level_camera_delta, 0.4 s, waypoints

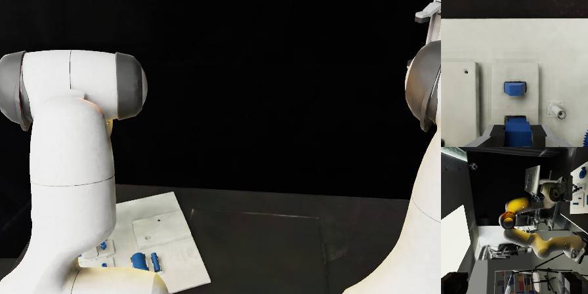R 370 265 775, -92 11 -37, 10 99 4, 78. L -349 836 822, 0 100 1, -33 -1 94, 20. Camera 880, 0 54 84, 100 0 0

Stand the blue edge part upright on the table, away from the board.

R500500500 L502490497499500500492
